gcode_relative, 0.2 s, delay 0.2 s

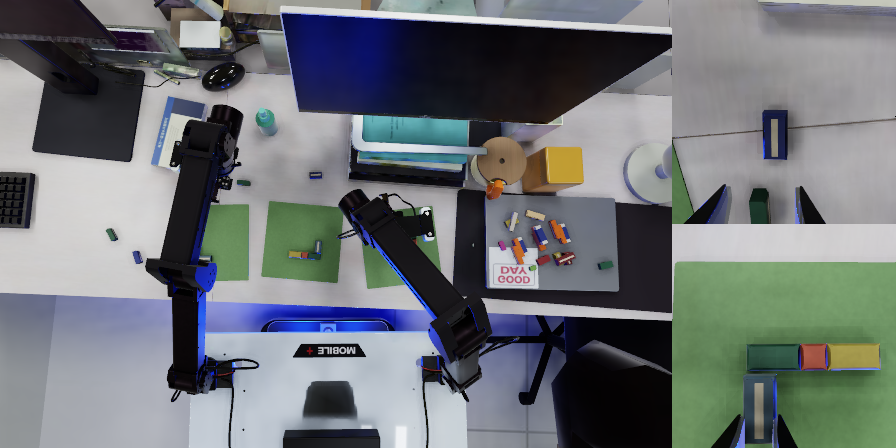R 340 -179 40, 4 -50 -86, -99 -10 1, 14. L 486 251 60, 0 23 -97, 99 -16 -4, 32. Camera 273 4 958, 9 -3 -100, -1 -100 3

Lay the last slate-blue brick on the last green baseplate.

T1 G91 G1 X0.0 Y0.0 Z0.0 A0.0 B0.0 C0.0 S0.0
T2 G91 G1 X-0.3 Y0.8 Z-1.0 A0.1 B-0.1 C0.0 S32.0
